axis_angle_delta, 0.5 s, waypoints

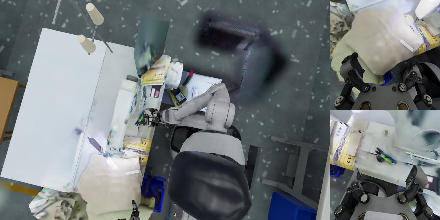R 365 -134 125, 73 24 -65, 31 -95 0, 121. L 347 455 196, 74 -29 -60, -36 -93 1, 121. Camera 245 -157 1221, 1 -6 -100, -97 -24 0

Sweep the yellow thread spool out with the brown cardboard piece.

right position: 0.7 4.8 -1.8; rotation: -0.10 -0.34 -0.94 3.6; gripper: 10.3
